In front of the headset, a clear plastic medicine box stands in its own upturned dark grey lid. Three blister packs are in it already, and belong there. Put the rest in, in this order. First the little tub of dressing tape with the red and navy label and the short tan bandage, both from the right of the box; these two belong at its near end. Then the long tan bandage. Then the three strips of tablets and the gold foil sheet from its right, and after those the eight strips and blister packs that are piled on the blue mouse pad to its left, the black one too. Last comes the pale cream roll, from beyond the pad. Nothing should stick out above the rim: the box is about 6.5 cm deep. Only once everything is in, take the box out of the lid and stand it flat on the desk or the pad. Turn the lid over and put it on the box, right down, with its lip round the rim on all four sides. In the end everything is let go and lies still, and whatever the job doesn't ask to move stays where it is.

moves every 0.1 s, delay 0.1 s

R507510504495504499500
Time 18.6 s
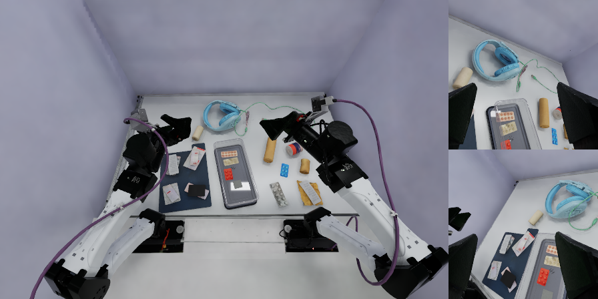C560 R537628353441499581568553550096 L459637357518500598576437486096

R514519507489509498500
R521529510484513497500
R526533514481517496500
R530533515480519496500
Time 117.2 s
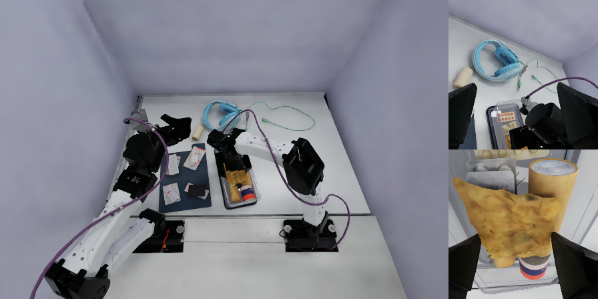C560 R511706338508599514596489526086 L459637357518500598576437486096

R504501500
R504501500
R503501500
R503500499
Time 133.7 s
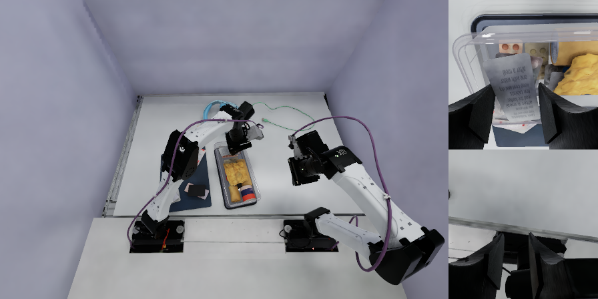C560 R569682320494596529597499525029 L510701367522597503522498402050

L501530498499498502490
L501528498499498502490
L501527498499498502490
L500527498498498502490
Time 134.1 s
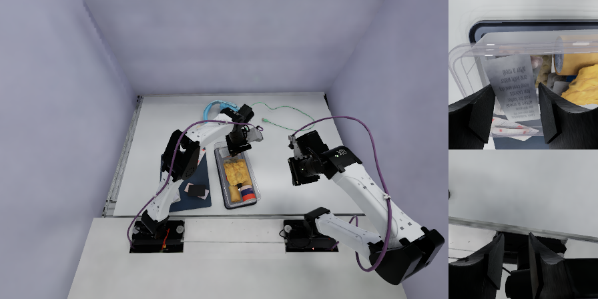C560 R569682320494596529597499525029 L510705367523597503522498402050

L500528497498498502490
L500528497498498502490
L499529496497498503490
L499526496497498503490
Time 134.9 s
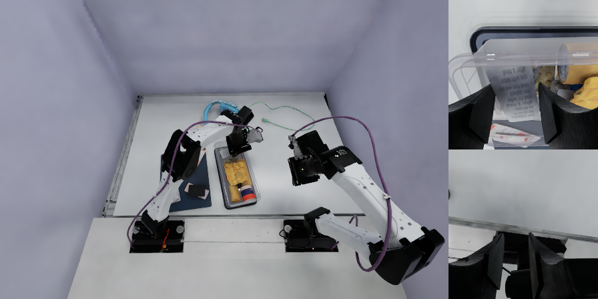C560 R569682320494596529597499525029 L511708368524597505522499402050

L498521495497498503490
L499516496497498503490
L500509498
L499502500
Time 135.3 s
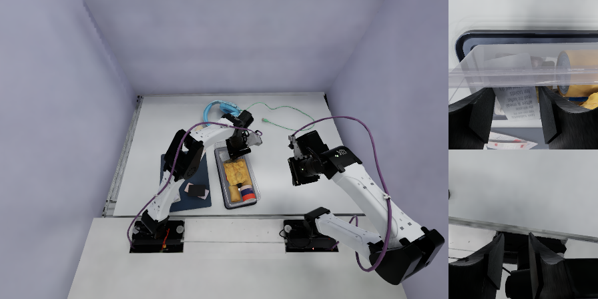C560 R569682320494596529597499525029 L510713367522598502523497403050

hold
hold
hold
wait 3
L499501500500501500514
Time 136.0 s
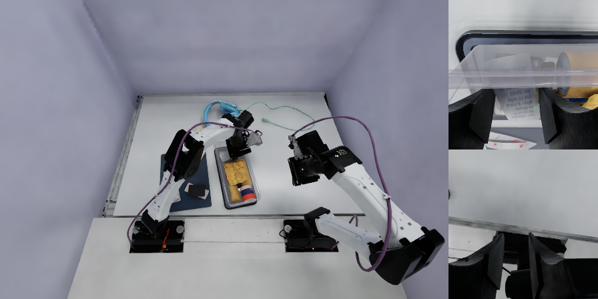C560 R569682320494596529597499525029 L510713367521598503524497403050

L499501500500501500509
L498499500500501500507
L497497500
L497485500
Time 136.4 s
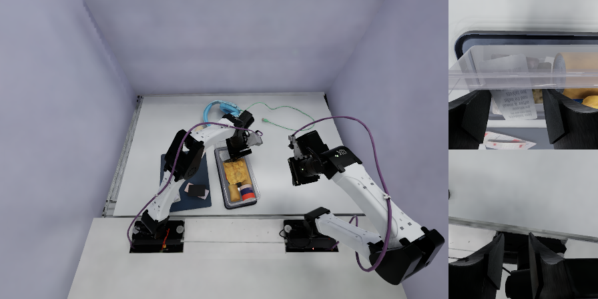C560 R569682320494596529597499525029 L511713367521598503524497403059

L497473500
L497454500
L498438501
L495431499
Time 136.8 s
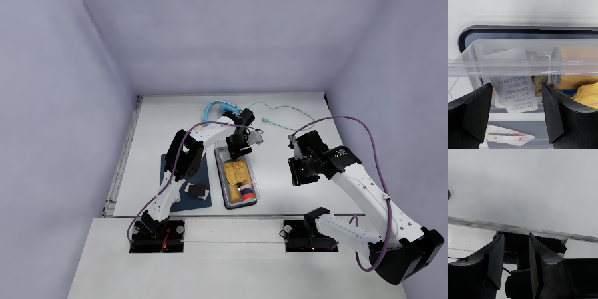C560 R569682320494596529597499525029 L511708367521598502524497403059

L489433494
L476453484498494502500
L467468477498487502500
L457479472499479501538
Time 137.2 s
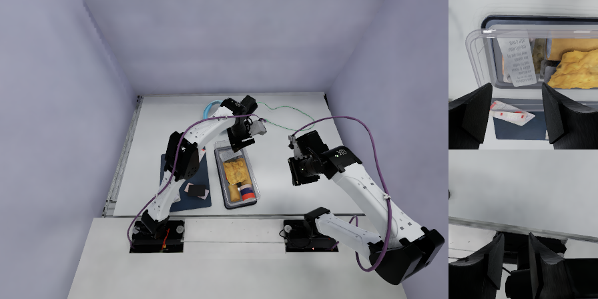C560 R569682320494596529597499525029 L511694367521598503525498403059

L454477474503474498538
L459473482508471495528
L464475487511470493500
L466480488511469493500
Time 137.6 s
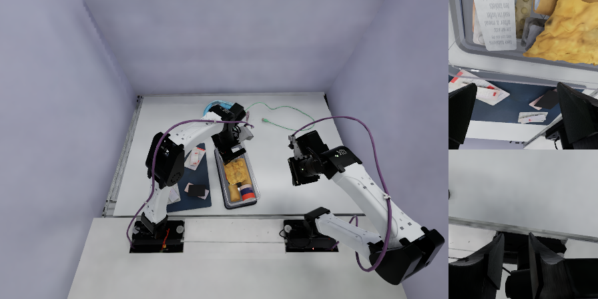C560 R569682320494596529597499525029 L496694355515599502546495411096

L465486487510469494500
L464488487509469495500
L464488487509469495500
L464488486509469495500
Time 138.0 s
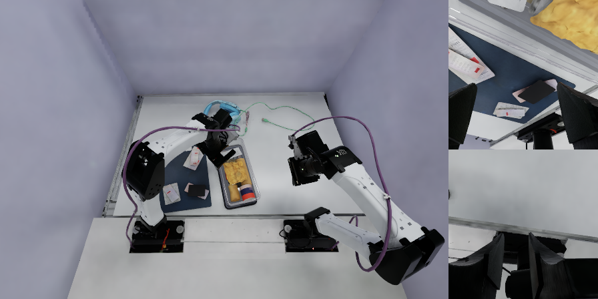C560 R569682320494596529597499525029 L484693348513599510569498428096

L463489485509469496500
L462490484509469496500
L461492483509469497500
L461495483508469497500
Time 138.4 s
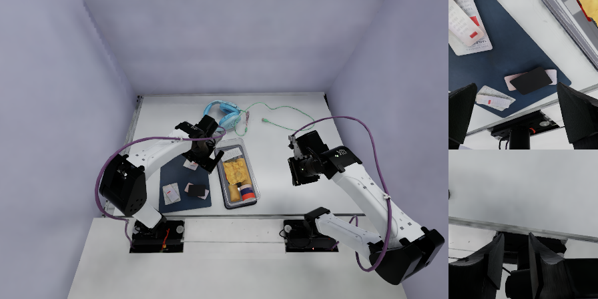C560 R569682320494596529597499525029 L473693341510598516587500450096

L461497483508469497500
L461500483508469497500
L460503482507469498500
L460507482507470498500
